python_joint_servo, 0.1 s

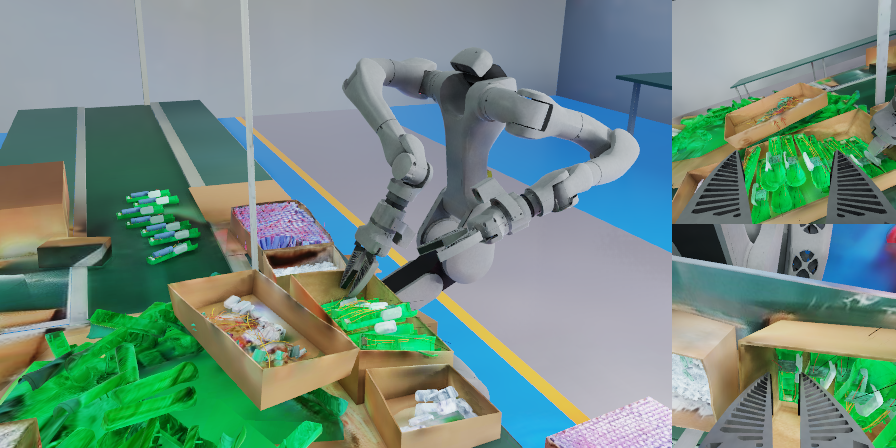R joints 20 22 -121 -91 -6 -18 67, 420 190 62, 47 -6 -88, -12 99 -13, 35. L joints 158 -5 -54 -157 -26 12 -31, 312 410 226, 94 -3 -35, -13 -95 -28, 119. Camera 1006 1684 818, -32 -88 -34, -94 34 0
right.servo_j([0.343, 0.378, -2.104, -1.589, -0.101, -0.315, 1.173])
right.gripper.move(0.035)
left.servo_j([2.755, -0.082, -0.951, -2.742, -0.449, 0.216, -0.535])
left.gripper.move(0.119)

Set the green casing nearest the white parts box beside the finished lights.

right.servo_j([0.316, 0.393, -2.124, -1.571, -0.110, -0.326, 1.160])
right.gripper.move(0.036)
